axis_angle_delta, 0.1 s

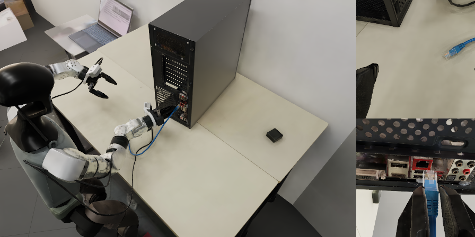R 448 -90 128, 97 -24 7, -4 13 99, 11. L 334 179 133, 44 -74 -51, -88 -46 -10, 75. Camera -51 -612 905, 46 46 -75, 71 -71 0

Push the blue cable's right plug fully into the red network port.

right position: 0.4 -0.2 -0.4; rotation: 0.43 0.73 -0.54 1.3; gripper: 0.0
left position: 0.0 0.0 0.0; rotation: -0.14 0.90 -0.41 0.1; gripper: 7.6
